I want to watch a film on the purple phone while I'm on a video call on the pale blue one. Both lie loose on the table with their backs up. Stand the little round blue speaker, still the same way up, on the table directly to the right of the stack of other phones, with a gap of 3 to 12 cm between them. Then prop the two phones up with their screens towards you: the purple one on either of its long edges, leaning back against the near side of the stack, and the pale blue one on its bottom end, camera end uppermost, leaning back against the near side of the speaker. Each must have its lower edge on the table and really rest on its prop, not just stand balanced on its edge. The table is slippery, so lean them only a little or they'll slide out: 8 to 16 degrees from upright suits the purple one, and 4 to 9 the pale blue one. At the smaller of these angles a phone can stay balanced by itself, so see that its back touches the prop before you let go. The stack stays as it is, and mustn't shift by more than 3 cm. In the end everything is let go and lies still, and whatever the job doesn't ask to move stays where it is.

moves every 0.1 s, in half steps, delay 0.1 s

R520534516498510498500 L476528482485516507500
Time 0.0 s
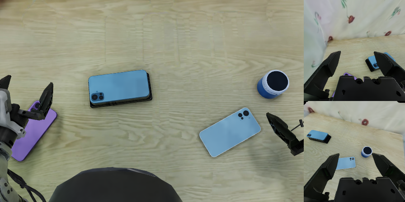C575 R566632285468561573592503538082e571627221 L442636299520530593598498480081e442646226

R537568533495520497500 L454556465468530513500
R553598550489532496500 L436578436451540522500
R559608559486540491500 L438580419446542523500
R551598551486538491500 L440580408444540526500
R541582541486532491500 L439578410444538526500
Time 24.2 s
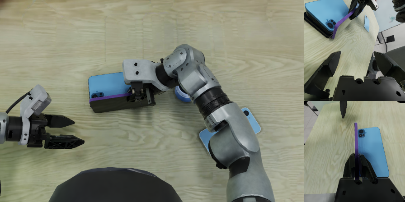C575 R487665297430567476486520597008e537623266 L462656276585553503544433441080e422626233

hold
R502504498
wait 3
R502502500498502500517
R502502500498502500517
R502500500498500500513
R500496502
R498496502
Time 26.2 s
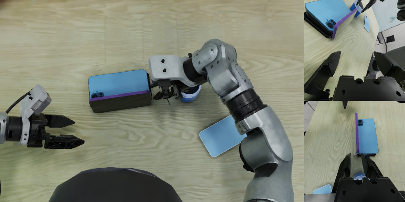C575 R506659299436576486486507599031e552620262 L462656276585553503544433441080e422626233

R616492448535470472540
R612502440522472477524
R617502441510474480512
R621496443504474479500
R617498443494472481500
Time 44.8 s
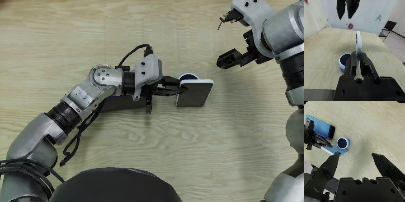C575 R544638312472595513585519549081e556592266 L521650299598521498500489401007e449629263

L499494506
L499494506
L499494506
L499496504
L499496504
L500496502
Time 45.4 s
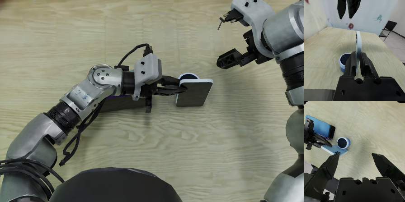C575 R544638312472595513585519549081e556592266 L521650299598521499501488401007e449629263

hold
hold
hold
hold
L502498500500502500517
L500498500500502500517
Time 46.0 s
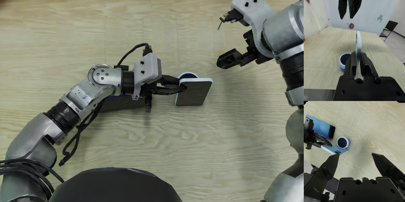C575 R544638312472595513585519549081e556592266 L521651300598522500502488401009e448629263

L502496498500502498513
L505492495
L505492495
L505494497
L504496497
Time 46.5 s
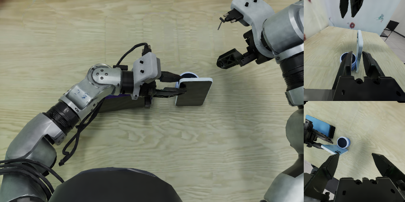C575 R544638312472595513585519549081e556592266 L520651300597522500503488401023e448629263

L490494500
L476494501
L453488499
L438484498
L444476497
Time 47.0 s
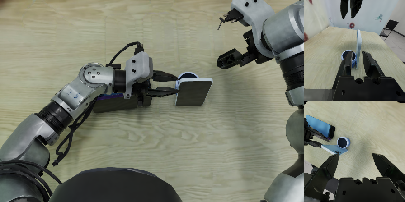C575 R544638312472595513585519549081e556592266 L515650300597523500503489401023e445628262

L461470498
L481480498
L491490498
L498496500
hold
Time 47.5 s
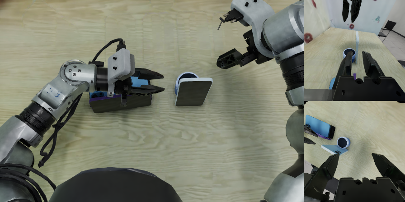C575 R544638312472595513585519549081e556592266 L508646300598522499502489401023e440626260

hold
hold
hold
hold
hold
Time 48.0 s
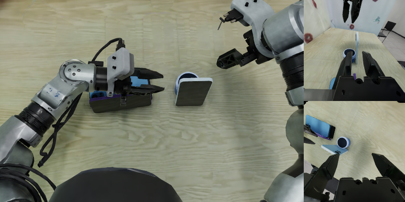C575 R544638312472595513585519549081e556592266 L508645300598521500502488401023e439626260

hold
hold
hold
hold
hold
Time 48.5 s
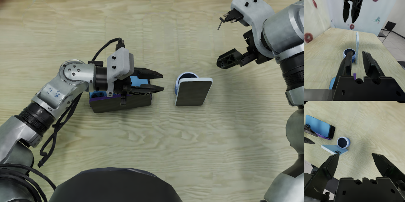C575 R544638312472595513585519549081e556592266 L508645300598521500502488401023e439626260

hold
hold
hold
hold
hold
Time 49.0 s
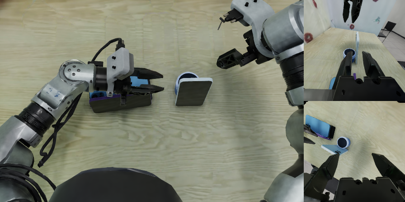C575 R544638312472595513585519549081e556592266 L508646300598521500502488401023e439626260

done
